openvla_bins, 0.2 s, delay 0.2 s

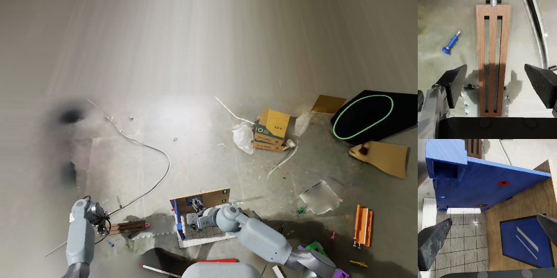R -92 351 1346, -57 15 81, -16 -98 8, 101. L -505 440 1467, 5 48 88, -15 -86 48, 71. Camera 1564, -2 -50 -87

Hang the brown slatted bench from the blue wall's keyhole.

128 128 128 128 128 128 255 123 130 128 127 127 130 180
